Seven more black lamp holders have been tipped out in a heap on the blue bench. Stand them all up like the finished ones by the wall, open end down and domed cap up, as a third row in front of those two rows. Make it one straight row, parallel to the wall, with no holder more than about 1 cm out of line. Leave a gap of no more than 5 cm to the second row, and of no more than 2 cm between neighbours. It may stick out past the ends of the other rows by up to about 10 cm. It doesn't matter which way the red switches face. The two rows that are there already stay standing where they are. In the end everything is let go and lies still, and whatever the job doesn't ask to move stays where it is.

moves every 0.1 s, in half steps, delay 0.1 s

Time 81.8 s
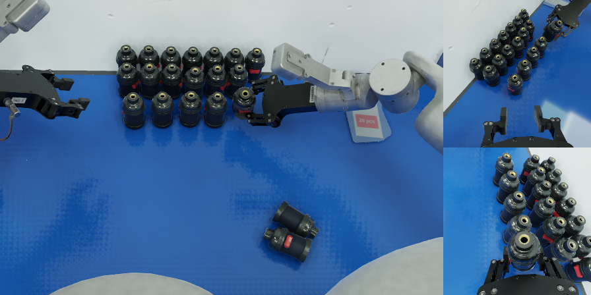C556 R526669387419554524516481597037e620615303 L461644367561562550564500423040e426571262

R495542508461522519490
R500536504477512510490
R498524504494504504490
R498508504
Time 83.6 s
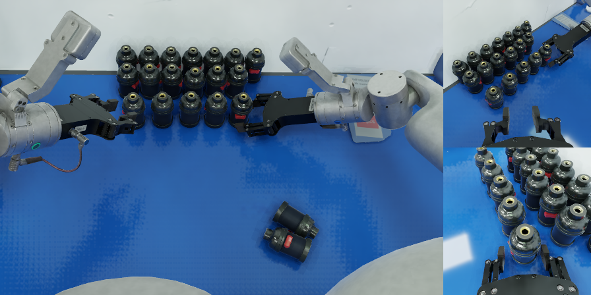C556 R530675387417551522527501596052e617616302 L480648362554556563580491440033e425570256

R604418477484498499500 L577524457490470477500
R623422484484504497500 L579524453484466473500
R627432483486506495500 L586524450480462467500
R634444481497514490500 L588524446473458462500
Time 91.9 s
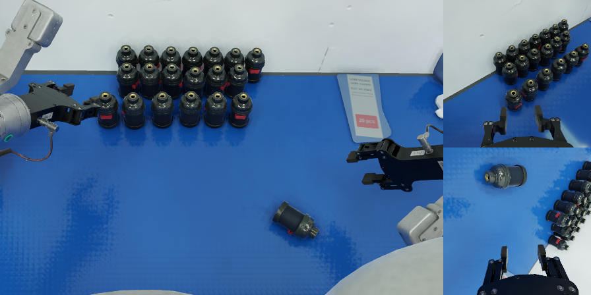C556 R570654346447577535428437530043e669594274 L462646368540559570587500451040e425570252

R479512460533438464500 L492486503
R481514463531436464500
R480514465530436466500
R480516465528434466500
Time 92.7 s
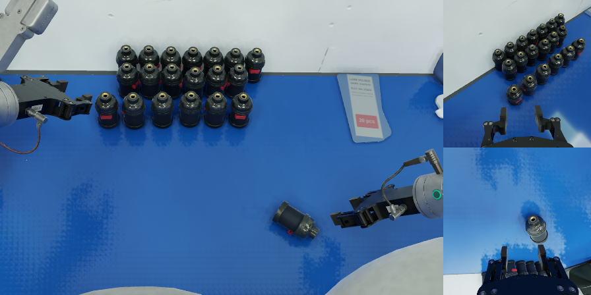C556 R565662331461588527427488433043e664596284 L460643367540562567586500449040e425568252

R474532470511456483500
R485520483507476490500
R494506496e497494514
Re499492508
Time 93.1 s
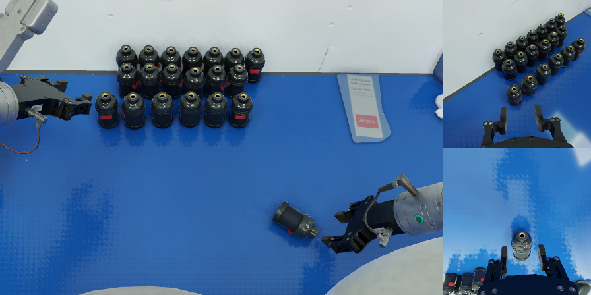C556 R561667326464590523445500416043e661598288 L460643367540562567586500449040e425568252

hold
hold
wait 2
R490522503497504492500
R479544509491506485500
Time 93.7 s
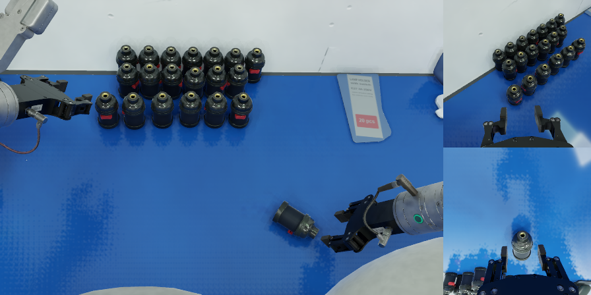C556 R562668327466591524445501417043e660598290 L460643367540562568586500449040e425568252

R468544506492502493500
R473538508e476498534
R486532503e490484533
R493520514
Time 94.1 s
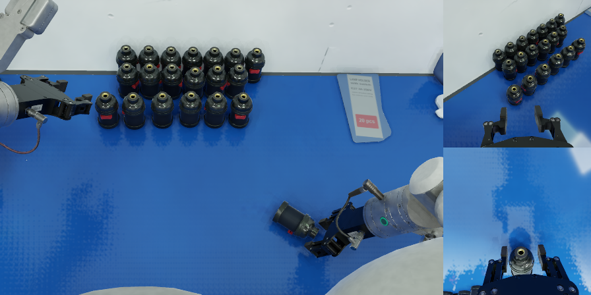C556 R558677328471593521443500418043e653602294 L460643367540562568586500449040e425568252

R493508508502498500460
R496502502500500500460
R498498500500500500470
R498498500500500500477
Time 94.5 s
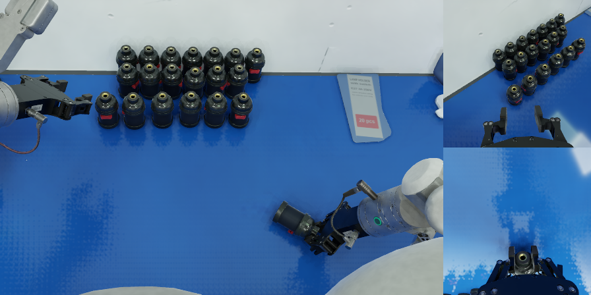C556 R557679329471593521443501418023e652602297 L460643367540562568586500449040e425568252

R498498500500500500477
R496498500500500502478
hold
hold
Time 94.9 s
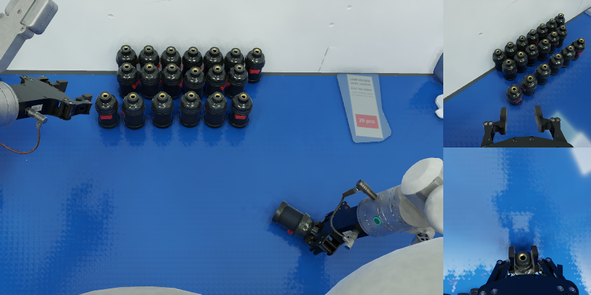C556 R557679329471593521443501418023e652601297 L460643367540562568586500449040e425568252

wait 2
R497470508498506506490
R493440516495514510490
R483436539489532521490
R474444556482548535490e510488501
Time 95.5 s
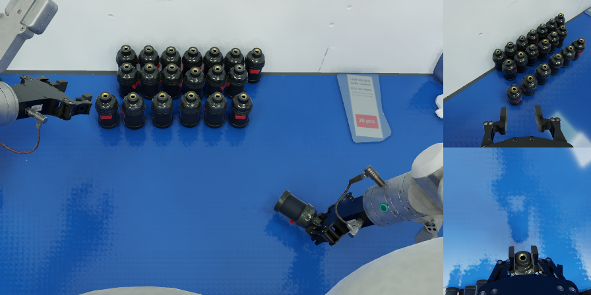C556 R554669332464591520434490425023e653600296 L460643367540562568586500449040e425568252

R477462567473556538490e508492497
R481470573469556538490
R481480569465556538490
R482488559463556538490
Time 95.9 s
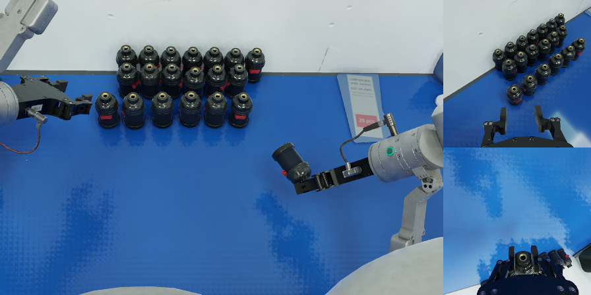C556 R550662344449584518419460458023e654600295 L460643367540562568586500449040e425568252

R482492553459554537490
R483494549457552537490
R485494549455552537490
R485496547453550537490
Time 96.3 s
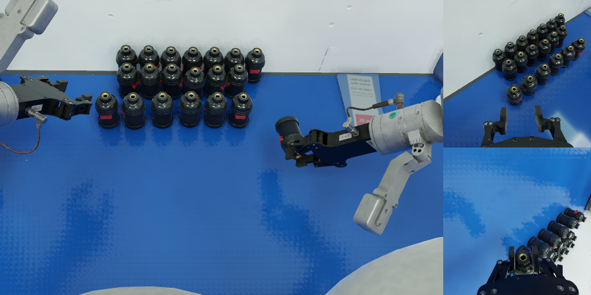C556 R546659355434573518427432507023e652604293 L460643367540562568586500449040e425568252

R487498545451548535490
R487496543449548535490
R487498543448546534490
R487500543446544534490
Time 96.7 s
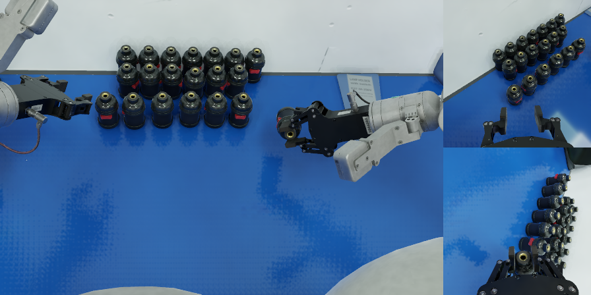C556 R543657366421559520462430560023e646610292 L460643367540562568586500449040e425568252

R487498545444542534490
R487498547443540536490
R485500549441538536490
R485502549440536534490
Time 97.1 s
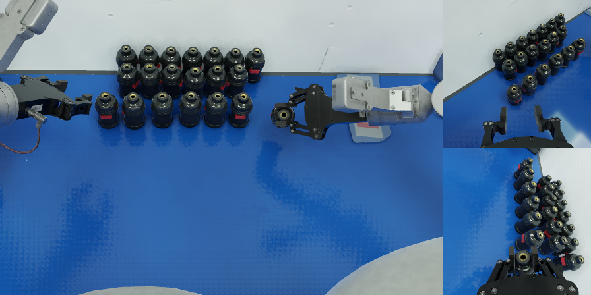C556 R541657374415547522496453588023e639614293 L460643367540562568586500449040e425568252

R486506555442534534490
R486508561442532534490
R489522549460520523490
R489528537481508513490
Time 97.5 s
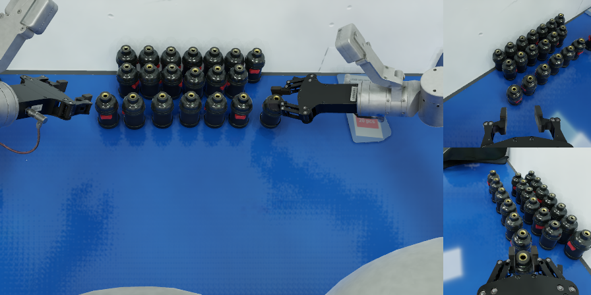C556 R538659386410536525526498597023e628617296 L460643367540562568586500449040e425568252

R494528524492504505490
R497524514
R498514506
R498506502
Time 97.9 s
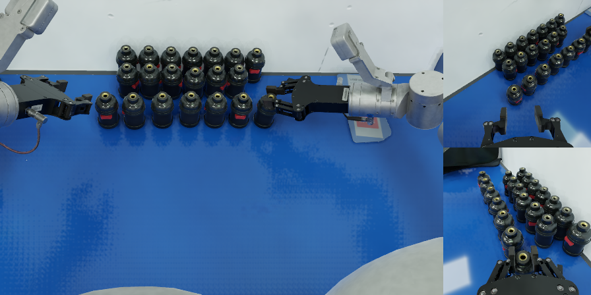C556 R538664389409534525527502596023e622617300 L460643367540562568586500449040e425568252

R500506500
R500506498
R500506498
R500506498
R500504498
R500504498
R500504498
R500504498
R502504498500500500516
R502504498500500500516
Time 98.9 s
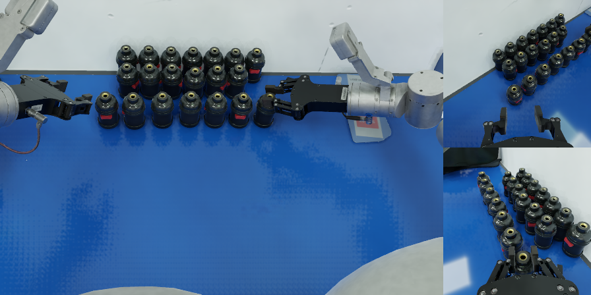C556 R538664390409534525527502596023e622617300 L460643367540562568586500449040e425568252

R500504498500500498513
R500494502
R500494502
hold
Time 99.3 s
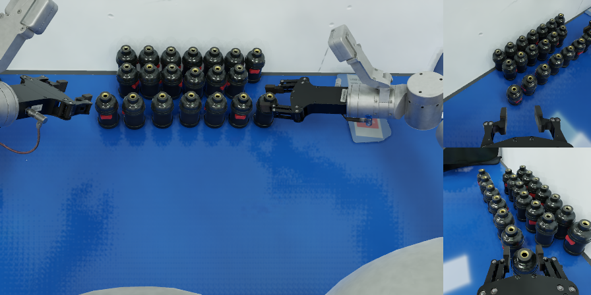C556 R538665389410535525527502596037e622617300 L460643367540562568586500449040e425568252

hold
R516476497
R531456492
R551446487500500500533
R561444482500500500533
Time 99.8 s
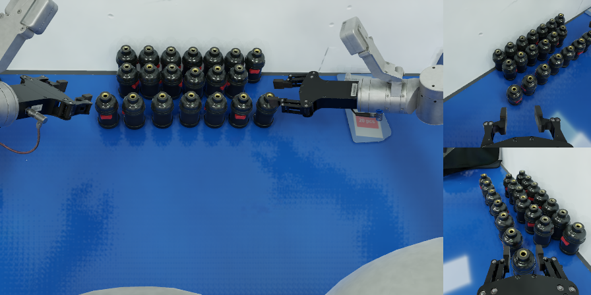C556 R543657388409534524527502596048e629617297 L460643367540562568586500449040e425568252

R569444483502500500522
R569448483502500500505
R571450483
R571452481
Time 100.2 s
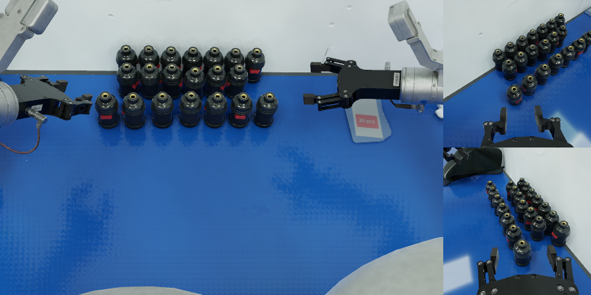C556 R556645384409533525527502596070e639615292 L460643367540562568586500449040e425568252

R545474489
R516494497
R498500498
hold
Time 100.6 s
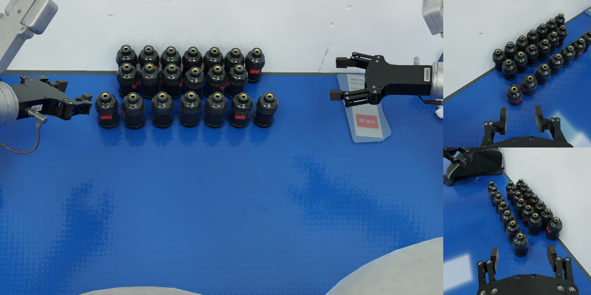C556 R562642383409534525527501596070e644613289 L460643367540562568586500449040e425568252

hold
hold
hold
hold
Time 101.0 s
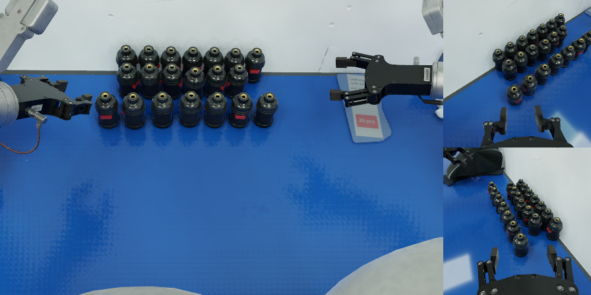C556 R562642383409534525527501596070e644613289 L460643367540562568586500449040e425568252

hold
hold
hold
hold
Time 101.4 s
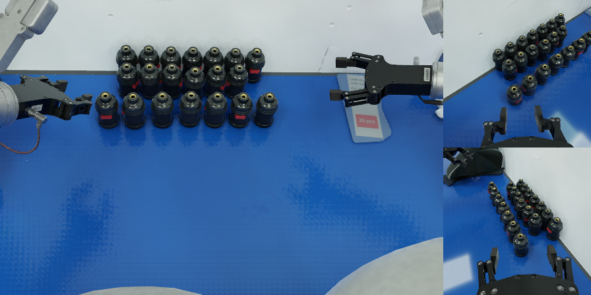C556 R562642383409534525527501596070e644613289 L460643367540562568586500449040e425568252

hold
hold
hold
hold
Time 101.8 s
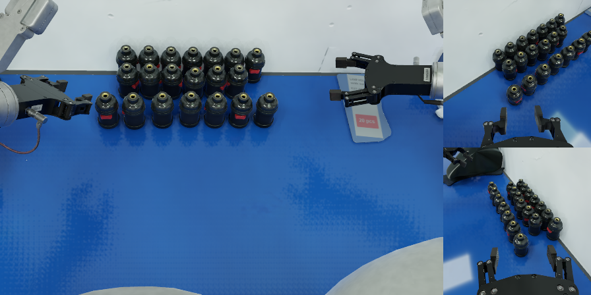C556 R562642383409534525527501596070e644613289 L460643367540562568586500449040e425568252

done
